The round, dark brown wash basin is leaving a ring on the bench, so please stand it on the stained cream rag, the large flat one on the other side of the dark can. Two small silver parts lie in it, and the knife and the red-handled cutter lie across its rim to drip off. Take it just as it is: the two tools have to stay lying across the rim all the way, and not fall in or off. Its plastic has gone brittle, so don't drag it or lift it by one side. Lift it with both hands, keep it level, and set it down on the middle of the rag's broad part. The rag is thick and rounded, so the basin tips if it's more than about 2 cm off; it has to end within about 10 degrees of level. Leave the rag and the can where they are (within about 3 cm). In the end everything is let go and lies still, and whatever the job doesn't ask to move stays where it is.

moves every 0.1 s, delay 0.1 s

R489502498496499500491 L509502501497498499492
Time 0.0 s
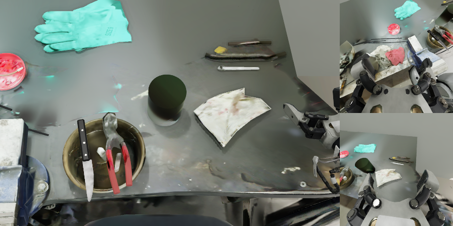C566 R581657332473526593596499528121e613694222 L388654301531559575592499462120e375666194

R478504497492499500491 L518504502494496498492
R468504496490498499481 L526507502492496499481
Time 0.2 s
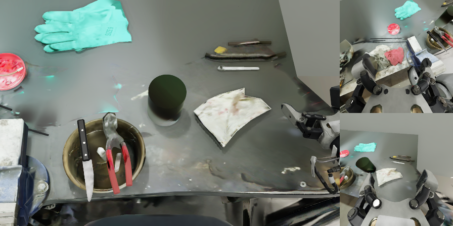C566 R579658331473530592596501528115e614693223 L390654301531560574593496465116e375665194

R464506495489497499486 L529509503491496499485
R466505495490497499491e519469516 L527509502492497499491
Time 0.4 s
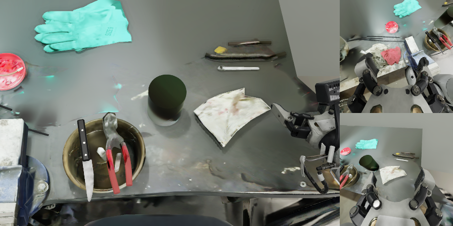C566 R572660330472537589596504529104e617688226 L395655302529564572595493468104e374663195

R467506495490498499486e518466517 L527510502492497499486
R467508495490498498487 L528510502492496498487e493479508
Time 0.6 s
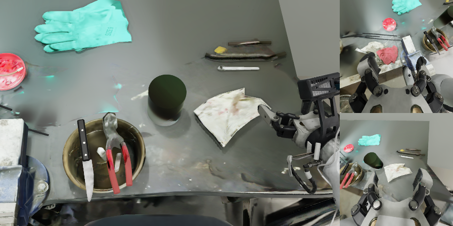C566 R565661329471544585595506530097e620683230 L400657302527567569595490472097e372660197

R468508495491497498492 L527510502492497499492
R468507496491498499486 L526511502492496499486
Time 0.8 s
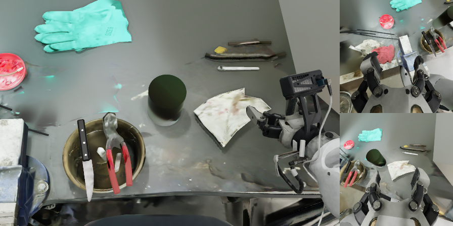C566 R559663328470551581595508530087e622678235 L406659303526570566596487475088e371656198

R466508496490498500487e499479529 L528511503492496499487
R467507496492498500492e498480527 L527512502493497499492
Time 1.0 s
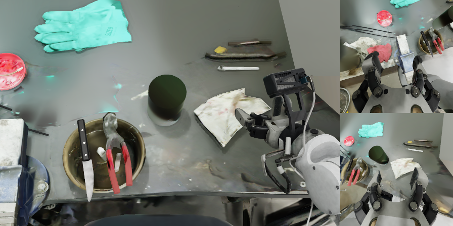C566 R552665327469557576595510531079e622675240 L411661304525574563597485480079e370652201

R471508497492499499487 L526512501493497499487
R467511496490498499488 L527514501492496498488
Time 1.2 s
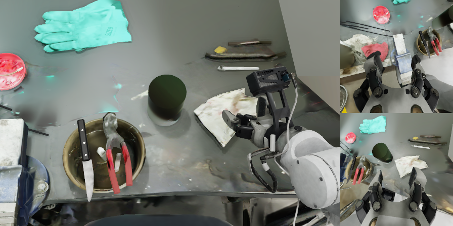C566 R546667326469562572594512531072e621671246 L416663304524576560597483483073e369648204

R467509496491497500492 L525513502492497498492
R467509496491497500486e488485527 L525514502492497499486
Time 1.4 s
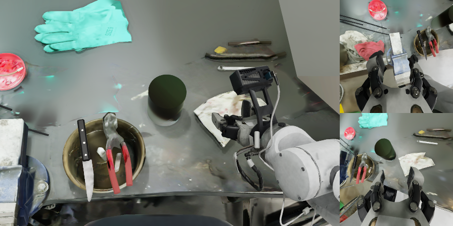C566 R540670325468567567594514531063e618671252 L421665305524579557597480487064e368643207

R466512496490498500487e488482527 L526515502492496499487
R470511497491499499492 L525515501492496499492
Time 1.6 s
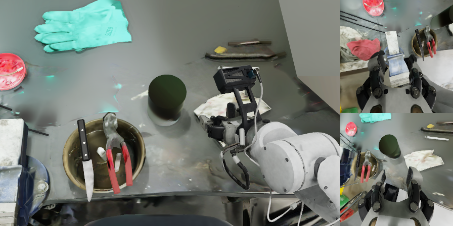C566 R533672325467571562594516531055e615669257 L427667305523581553597478492055e368638211

R469512496490498499485 L524517501491496499484
R468513496489498500486 L525518502491496498486
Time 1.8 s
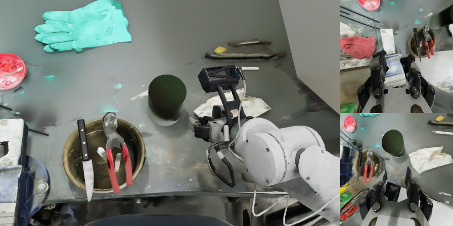C566 R527674324467576556593518531048e611666262 L432670305523584549597476496048e368633216

R469513496489498500491e483486521 L523518502492496498491
R470514496488498499492e483483521 L523520502491495499492
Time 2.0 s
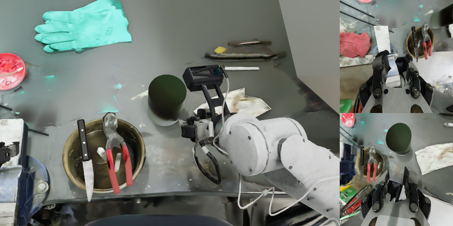C566 R521677323466580549593521531037e607665267 L437673306523586545597474500038e369628221

R470515497488498499493 L525522502489494498493
R474513497489498500495 L521518502491496498500
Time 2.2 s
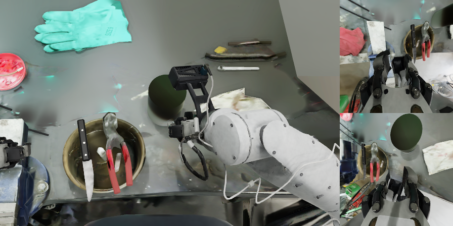C566 R515680322466584541593523530033e603662271 L442677306522589540596473506033e371624227

R478513497489498500500 L518518502492496499500
R481512497488499499500e485487513 L517519502491495498500
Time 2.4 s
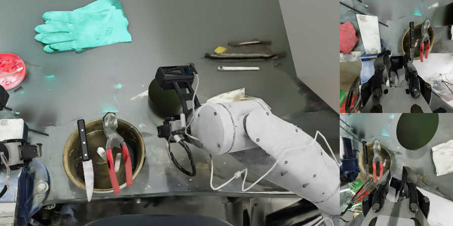C566 R510683321465587534592526529030e599662274 L446681307522591535595472511031e373621233

R483511497489499499500e487485511 L515518502492495498500e513486522
R491506501495499499500 L509511502495497499500e510486512
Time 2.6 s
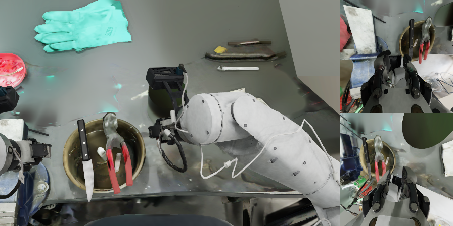C566 R506685320465590525592528528030e596660277 L450684307523592530594471516031e376619237

R494505501498500500500 L504509502
R494505500 L504510502
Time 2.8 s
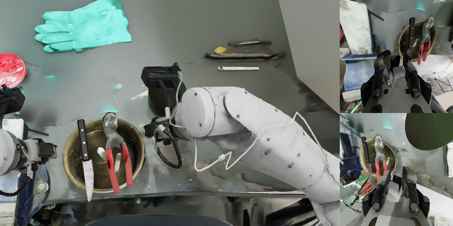C566 R504686321465591523592528528030e595659278 L451686307523593528594471519031e377617240

R495506499498500500500e501489502 L505511500499499500500
R496506499e502485502 L505509499e507489505
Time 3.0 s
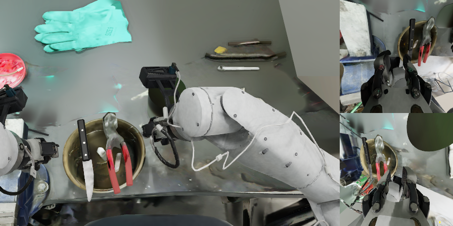C566 R503687320464591522592529527030e594658278 L452688308522593528594472519031e378616241

R500503502 L504507499e508486504
R499502501 L501505500499500501500
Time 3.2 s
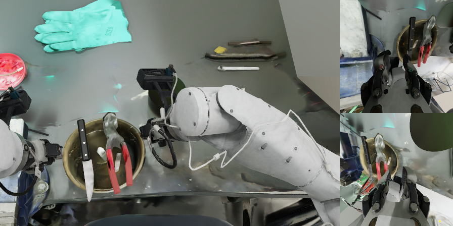C566 R502688320465591521592529527030e594656278 L453690308523593528594471520031e379615242

R498502500 L502505500
R498502500499500500500e501488501 L503505501
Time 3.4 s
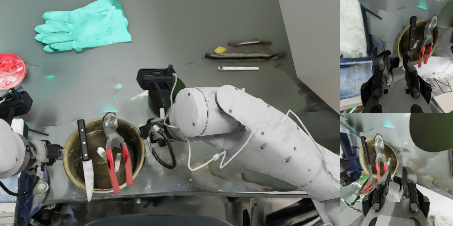C566 R502689320465591521592529527030e594655278 L453691308522594527594472520031e380613242

R498503499e502486501 L503506500e507488502
R501502502 L503504500e508485501
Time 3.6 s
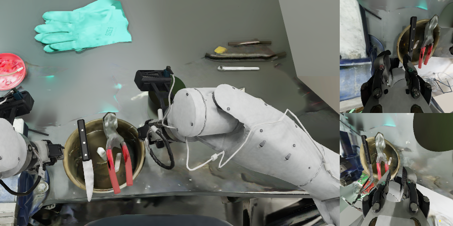C566 R501689320464591520592530527030e595654279 L454692308523594527594472520031e381612243

hold
hold
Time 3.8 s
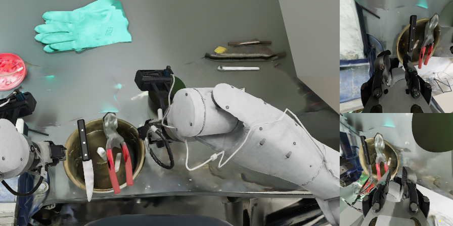C566 R501690320465591520592529527030e595652279 L455693308522594527594472520031e382610243

hold
hold
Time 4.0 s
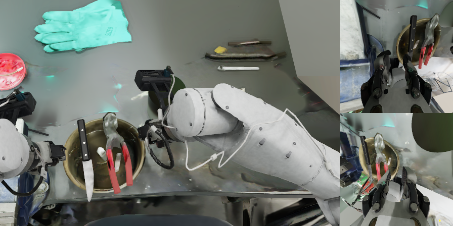C566 R501690320465591520592529527030e595652279 L454693308522594527594472520031e382610243

R497509501 L503509502
R494518502 L506519504
R493523499 L507524501
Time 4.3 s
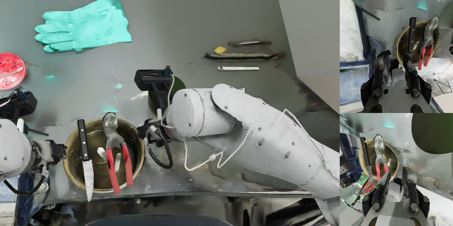C566 R501691321465591521592529527030e594653279 L455695309522593528594472520031e383610245

R494520497 L506520500e511494512
R495516497e498502501 L505516500e512490509
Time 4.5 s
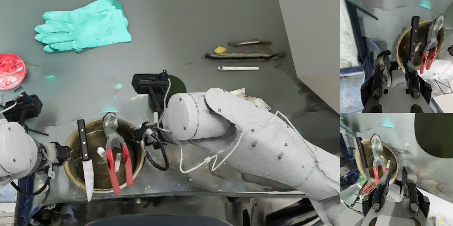C566 R499696321465591521592529527030e594655279 L457699309523594527594471520031e384610247

R496512498e499498501 L501511501
R498509499 L501509500
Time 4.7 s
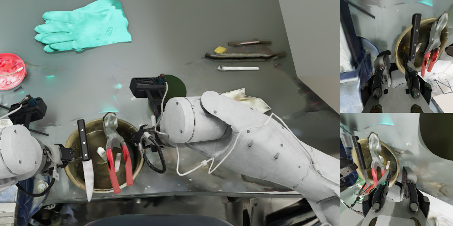C566 R498699320465591520592530527030e593656279 L458702309523594527594472520031e387609249

R497507500 L502509499
R497508498 L502508499e508493505
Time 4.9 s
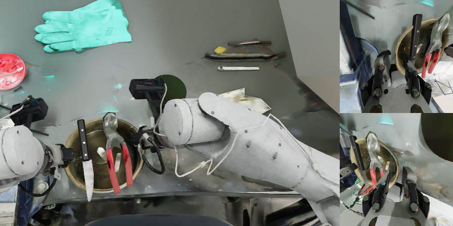C566 R498700320465591521592529527030e593656279 L458703310522594528594472520031e387608250

R498507498 L502507499e510490504
R498507498 L500505501
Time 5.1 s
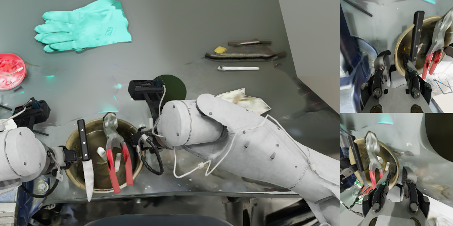C566 R497701320465591520592529527030e593657279 L459705309523594527594471520031e389608251

R498506499 L501505501
R498506498 L501506500
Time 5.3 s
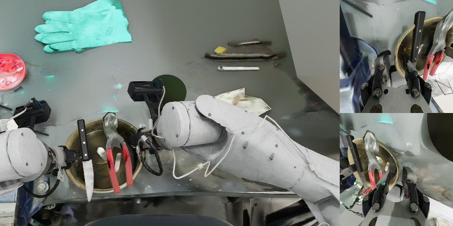C566 R497702320465591520592529527030e593657279 L459706310522594527594472520031e390606251

R498505499 L501506499
R498504499500499500470 L501503499499500500469e505495502
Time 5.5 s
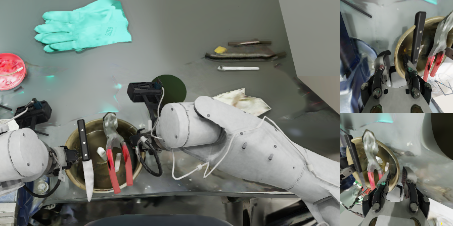C566 R497703320465591520592529527030e593658279 L459707310522594527594472520031e390607252

R499502499500499500470e500496501 L501502499499500500469e505494501
R500501500499500500483e500495501 L499500501500500500482
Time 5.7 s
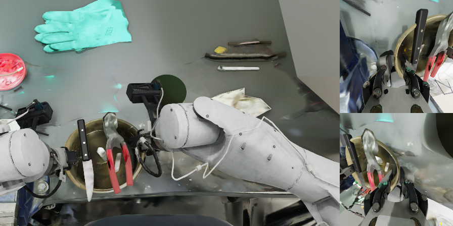C566 R497704320465591520592529527013e592658279 L459707309522594526594472521014e391606253

R499500498499499500492 L503499500501500499492
R498500498500499500492 L503499500501500499492
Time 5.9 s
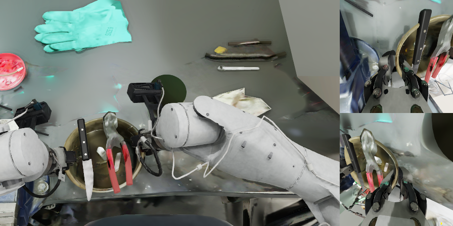C566 R497704320465591520592529527009e593657279 L458708310521594527594473521009e391606253

R498500498500500500492 L503499499500501499492
R498500498 L503499499
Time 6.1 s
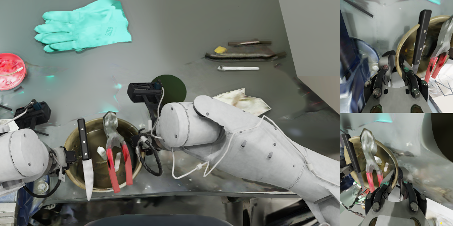C566 R497704320465592520592529527009e593657279 L458708310521594527594473521009e391606253

R498500498 L503499499
R498500499 L503499499
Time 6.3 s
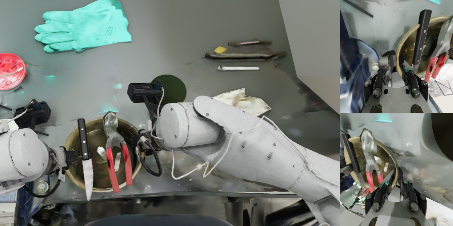C566 R497704320465592520592529526009e593657279 L458708310521594527594473521009e391606253

R498500499 L503499499
R498500498 L503499499
R498500498 L503499499
R498500499 L503499499
R498500499 L503499499
R499491499 L503490499
R499483499 L503481499
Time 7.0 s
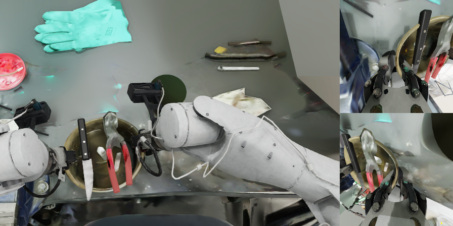C566 R497704320465592520592529526008e593656279 L458707310522594527594473521009e391605252

R502468502 L505467502
R506458504 L508458503
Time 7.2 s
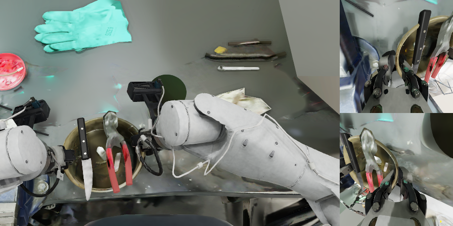C566 R497700319466592519592529527008e593654280 L458703309522594526594473521009e391604251

R513451509 L515452508e514473489
R519450512 L521450511e522470493
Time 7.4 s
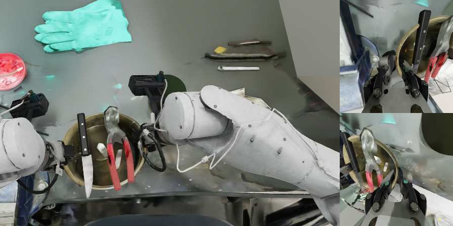C566 R498694319466592518592529527008e593651280 L459697309522594525594472521009e391602249

R527455516502500501492 L529455514
R533460519502499501492e517467488 L536461515502499500492
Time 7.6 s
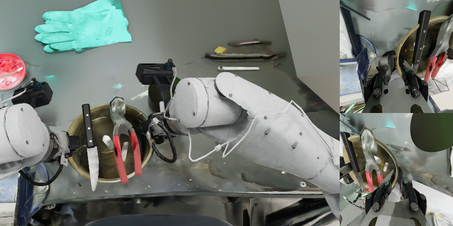C566 R503683322465592518592529527008e596644278 L464686312522594526594472521009e397595248

R534471519501498500492e517470487 L537472514501498500492
R533478519502498499492 L536480513501497500492e540479507
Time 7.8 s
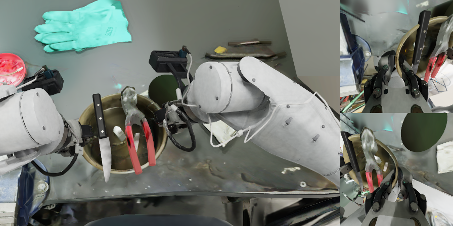C566 R508678324464592518591530529008e599640277 L469681313522594526593472522009e401592249

R529486516501498500492 L532487509e540479504
R528489518501497501493 L532489509501497500492
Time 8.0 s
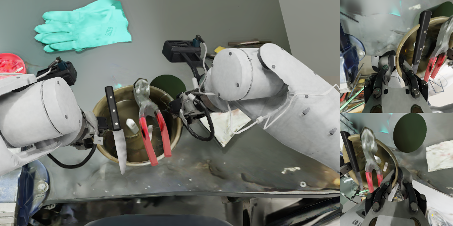C566 R517673328465592517590529531008e602635274 L478676317521594527593472525008e410588251

R530492519501496500493e507488492 L535492509501495500492
R530493518500496500493e506486493 L535494509501496500492e540490505
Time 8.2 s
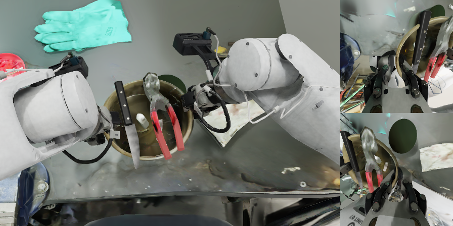C566 R522672331464592516589529535008e603634273 L484675318520594528592472528008e417585252

R530495519501496500493 L536496509500496500492e544489503
R530496520501495501493 L536497509501495500492
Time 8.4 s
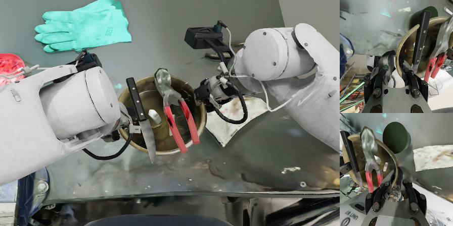C566 R529671334463592515588529538008e604632272 L491674320519594529591472532008e425583254

R528497518500496500493 L534498508501495500492
R529498517500496500493e500491498 L535499508500496500492e542499502
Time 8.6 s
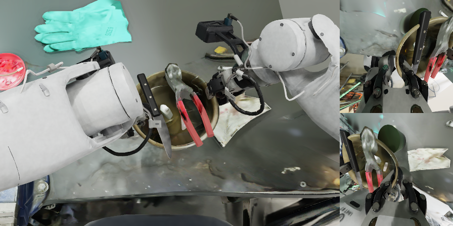C566 R535670338462592513586529542008e605631271 L497673322517594530589472536008e433583254

R530499518501496500493e499490498 L537500509500496500492e547500500
R529497518501497500493 L535498509501496500492
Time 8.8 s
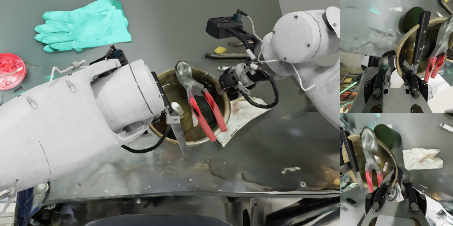C566 R541671341462592511584529545008e605630271 L504674324516594530588472539008e441583255

R528499518500498501493 L534500510500497499493
R530502517500498501493 L536503510500497499492
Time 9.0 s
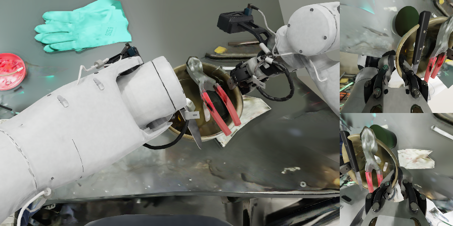C566 R547670344462592511583529548008e604629271 L511673326515594532587472541008e448584256

R529504516500498500493e494490501 L535504509e537513503
R529508514 L533510509e535515504
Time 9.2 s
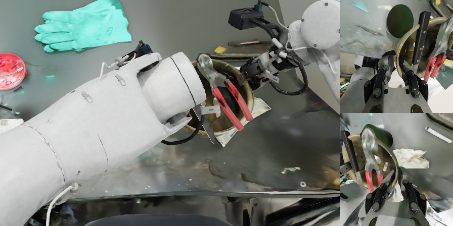C566 R553672347461592509582530550008e603629272 L517674328515594532585472544008e454586257

R528513515 L532515511
R525517512 L529518508499500500492
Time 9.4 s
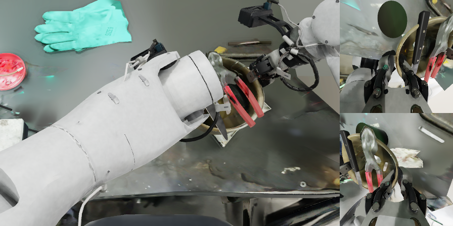C566 R559673350461592510581529551008e602628272 L523676331515593533585471543008e461589258

R518523509 L523524505
R513525507 L517527503
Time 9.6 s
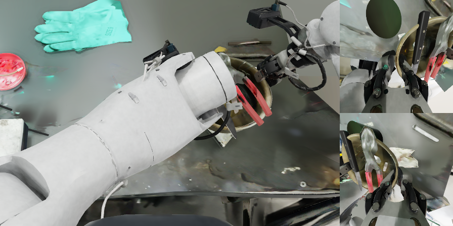C566 R564677352462592510582529550008e602629273 L528680333514593533585472544008e466594260

R509525505e500503501 L513526502
R507519504e499500501 L511521501
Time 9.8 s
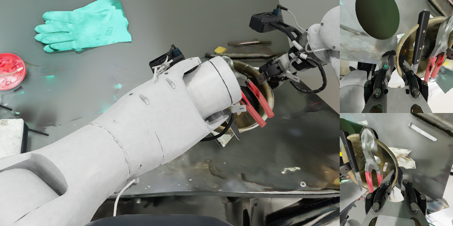C566 R566682353462592510582529550008e602631273 L531685334514594532585472544008e468597262

R505514503 L508517500e499513511
R501511502 L505514499e496510510
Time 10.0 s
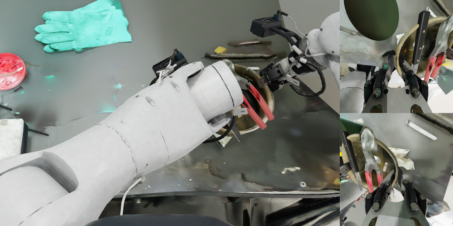C566 R568686353462592510582529550008e602631273 L532689334514594532585472544008e469600264

R499511501 L504512497
R499508501 L503510497
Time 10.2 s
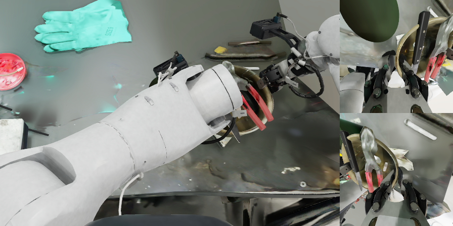C566 R568689353462592510582529550008e602632273 L532691334514594532585472544008e469602266

R499506502e498495500 L503508498
R499505501e498494500 L504507498
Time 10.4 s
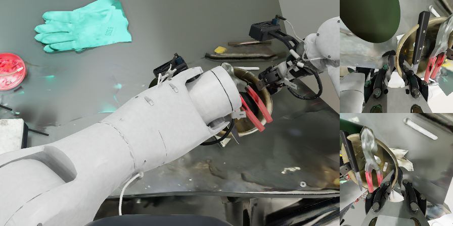C566 R568690353462592509582529550008e602632273 L532693334514594532585472544008e469603266

R500503502 L504506498
R499503502 L503506498e495506506
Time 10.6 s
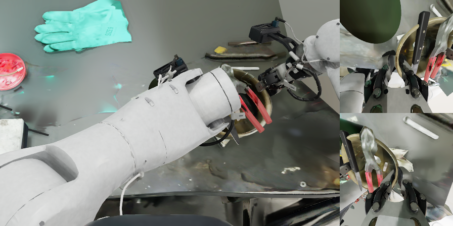C566 R568692353462592509582529550008e602631273 L533694334514594532585472544008e469604267

R498504502 L502506498e494506507
R498504501 L503506497
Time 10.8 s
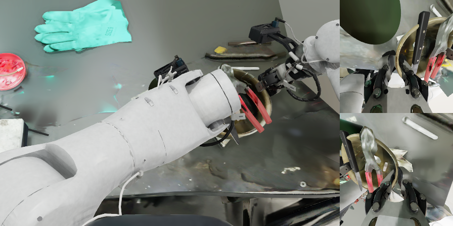C566 R569692353462592510582529550008e602631273 L533695335514593533585472544008e468605267

R498501501 L503503497
R498499501e498495500 L502501498
